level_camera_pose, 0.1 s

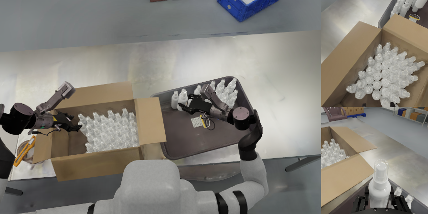R 91 929 481, -80 35 49, 52 -3 86, 38. L -353 884 366, 34 88 33, 70 0 -71, 49. Camera 1206, -1 90 44, 100 1 0
R523732370420535549552497586038 L412721342534588533570500429049

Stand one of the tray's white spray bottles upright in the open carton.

R508724373416532544544494590000 L418722345534588532568500427048
